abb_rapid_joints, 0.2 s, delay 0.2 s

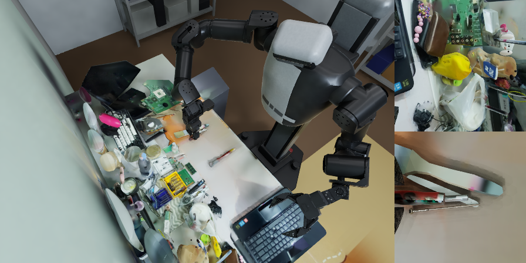R joints -83 -52 110 -98 38 -39 54, 372 -231 22, 1 0 -100, -10 99 0, 27. L joints 19 10 29 -153 -13 73 -55, 380 337 194, 78 -22 -58, -27 -96 0, 92. Camera 701 301 1085, -30 -43 -85, -82 57 0
T_ROB_R: MoveAbsJ [-83.1,-51.8,110.0,-98.2,38.0,-38.7,54.0], vmax, fine, tool0;
T_ROB_R: g_MoveTo 26.6;
T_ROB_L: MoveAbsJ [19.2,10.2,28.6,-153.1,-13.0,73.5,-54.7], vmax, fine, tool0;
T_ROB_L: g_MoveTo 92.4;

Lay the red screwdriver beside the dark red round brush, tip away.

T_ROB_R: MoveAbsJ [-82.4,-51.1,110.2,-97.2,38.6,-38.5,53.3], vmax, fine, tool0;
T_ROB_R: g_MoveTo 0.0;
